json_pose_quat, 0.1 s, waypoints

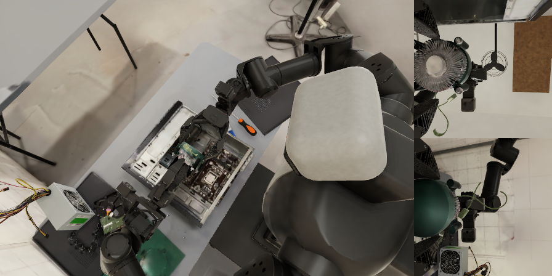R 340 61 302, 5 98 -17, 100 -5 -3, 88. L 338 80 289, -1 -99 14, 0 14 99, 92. Camera 179 203 985, 20 -29 -93, -82 -57 0
{"right": {"position": [0.340, 0.061, 0.302], "rotation": [0.451, -0.561, -0.521, -0.459], "gripper": 0.088}, "left": {"position": [0.338, 0.080, 0.289], "rotation": [0.755, 0.656, -0.004, -0.001], "gripper": 0.092}}

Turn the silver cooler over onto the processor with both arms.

{"right": {"position": [0.337, 0.059, 0.293], "rotation": [0.443, -0.587, -0.512, -0.445], "gripper": 0.048}, "left": {"position": [0.338, 0.088, 0.287], "rotation": [0.757, 0.653, -0.003, 0.000]}}
